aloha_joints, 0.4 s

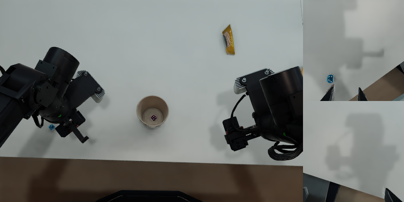R joints 21 77 74 -72 1 2, 258 -211 164, 21 7 -97, 33 -94 1, 86. L joints -22 93 76 -71 -1 27, 275 198 97, -1 0 -100, -75 -66 1, 27. Camera 144 2 789, 24 0 -97, 1 -100 0
[-0.383, 1.622, 1.326, -1.239, -0.016, 0.474, 0.31, 0.374, 1.341, 1.290, -1.256, 0.024, 0.027, 0.98]

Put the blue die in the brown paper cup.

[-0.233, 1.563, 1.210, -1.176, -0.016, 0.646, 0.31, 0.374, 1.341, 1.290, -1.256, 0.024, 0.027, 1.00]
